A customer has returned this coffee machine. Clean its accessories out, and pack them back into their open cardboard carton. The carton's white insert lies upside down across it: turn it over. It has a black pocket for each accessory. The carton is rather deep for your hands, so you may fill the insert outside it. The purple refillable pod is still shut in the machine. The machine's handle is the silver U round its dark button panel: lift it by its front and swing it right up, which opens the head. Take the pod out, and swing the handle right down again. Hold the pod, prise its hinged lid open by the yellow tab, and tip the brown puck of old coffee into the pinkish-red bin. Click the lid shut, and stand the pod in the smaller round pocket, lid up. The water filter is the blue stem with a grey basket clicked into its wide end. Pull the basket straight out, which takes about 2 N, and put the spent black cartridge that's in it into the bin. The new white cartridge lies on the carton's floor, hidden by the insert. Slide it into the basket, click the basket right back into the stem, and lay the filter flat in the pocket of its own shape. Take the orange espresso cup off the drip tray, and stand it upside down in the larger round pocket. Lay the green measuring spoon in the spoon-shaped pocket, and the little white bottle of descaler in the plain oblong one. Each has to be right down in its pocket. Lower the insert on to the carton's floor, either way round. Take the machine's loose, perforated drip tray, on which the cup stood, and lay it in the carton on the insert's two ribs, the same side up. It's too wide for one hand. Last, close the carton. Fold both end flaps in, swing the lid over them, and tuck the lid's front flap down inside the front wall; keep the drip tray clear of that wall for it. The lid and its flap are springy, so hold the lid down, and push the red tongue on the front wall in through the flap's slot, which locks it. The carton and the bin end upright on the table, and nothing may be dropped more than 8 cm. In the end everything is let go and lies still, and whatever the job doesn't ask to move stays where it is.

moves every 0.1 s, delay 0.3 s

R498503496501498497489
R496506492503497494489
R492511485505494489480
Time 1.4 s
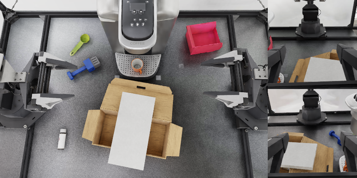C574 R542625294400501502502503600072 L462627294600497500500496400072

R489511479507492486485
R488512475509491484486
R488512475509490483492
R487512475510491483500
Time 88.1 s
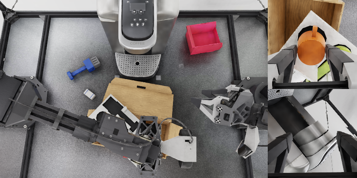C574 R542641287422550538437437454061 L512666257515598509498509400039

L499509501
L499508500500500502490
L499509500
L498507500
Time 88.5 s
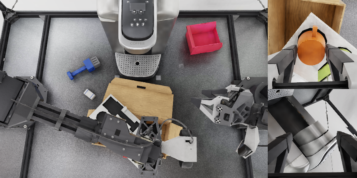C574 R542641287422550538437437454061 L513668257515598509498510401039

L499503501
L499503501
L499503501
L500502500
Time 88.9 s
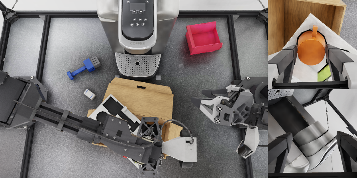C574 R542641287422550538437437454061 L513669257514599510498510401039

L501503500
L502502500500500499490
L503502500
L503502500
L503503500500501499490
L502502500
hold
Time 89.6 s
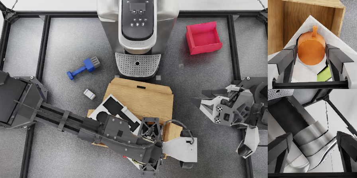C574 R542641287422550538437437454061 L513670256514599509498510401039

L500502500
L500503500
L500503500
hold
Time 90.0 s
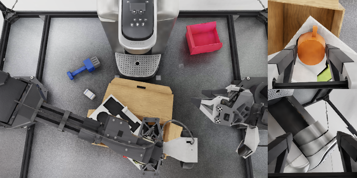C574 R542641287422550538437437454061 L514670256515598509498509400039

L499502501
hold
hold
hold
hold
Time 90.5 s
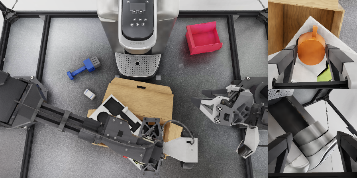C574 R542641287422550538437437454061 L514670256516598509498509400039

R500500500482511509500 L499500500500499500517
R500500500465522517500 L499500500500500501517
R500501500456528521500 L500499500500500500512
R500502500455528521500
R500502500455529521500 L501498499
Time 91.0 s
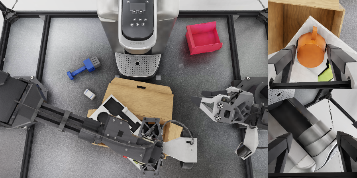C574 R542641287422550538440423478061 L514671256515598509497510401054

R501502500454529521500 L501498500
R501502501454529522500 L501498500
R501502500454529522500 L501498500
R501503500455528521500 L500488500
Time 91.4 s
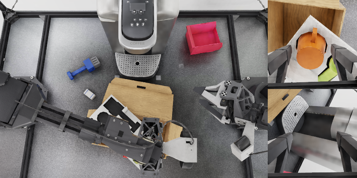C574 R541640286422550538470417548061 L514671256515598509497510401055

R501503500455528521500 L500477500
R501503500458527520500 L492468506499497500510
R501503500460525519500 L484464511498495499510
R501503500472518513500 L485466510498495498505
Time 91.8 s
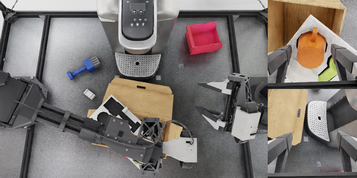C574 R541640287422550538518461590061 L513669257514599510498510401055

R501503499487508506500 L479474517497493498505
R501503499497501501500 L471483522497491500505
R501503499 L467484525497489499500
R501502499 L477488518498492499500
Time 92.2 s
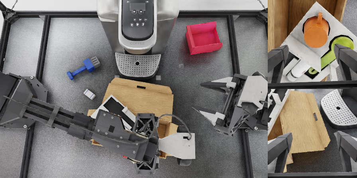C574 R541639287422550538545504589061 L508661259513599509502509400066

R501502500 L477490518497492499500
R501503500 L473492521497490499500
R501502500 L469491527497488498500
R501502500 L479493519498491498500
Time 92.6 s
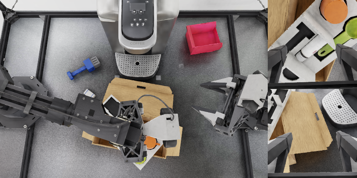C574 R541639287422550537545504589061 L499657266512599508512507401069

L479497521497491499500
L475501524497489499500
L471501530497486499500
L480500522498489499500
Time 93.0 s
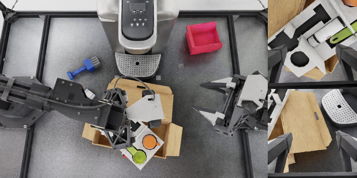C574 R541640287422550538545503589061 L490655273513599507523504403069

L481503521498489499500
L477505525497487499500
L476505527497486499500
L475507531497484499500
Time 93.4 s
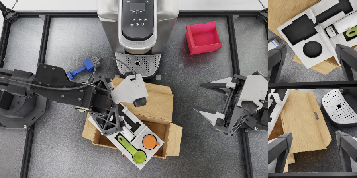C574 R541640287422550537545503589061 L482655281514599506536501407069

L474509531497483499500
L479509526498485499500
L479509527498484499500
L477511528497482499500
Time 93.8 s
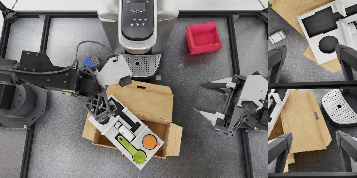C574 R541640287422550537545503589061 L474656291515599506552497415069

L481509524497485500500
L482511525498485500500
L479513527497482500500
L484512521498486500500
